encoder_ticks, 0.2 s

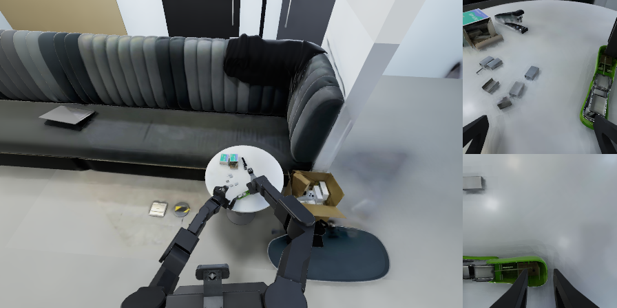R joints -65 25 81 -50 -75 -5 56, 624 -208 36, 29 11 -95, 35 -94 0, 24. L joints 38 2 -35 48 15 -14 -16, 615 -67 20, 69 -59 -41, -66 -75 -5, 99. Camera -50 -46 1229, 62 -3 -78, -5 -100 0
1306,2332,2975,1474,1191,1990,2686,24,2484,2067,1644,2592,2222,1890,1871,99

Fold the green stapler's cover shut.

1308,2327,2976,1491,1191,2000,2680,20,2484,2067,1644,2592,2222,1890,1871,99
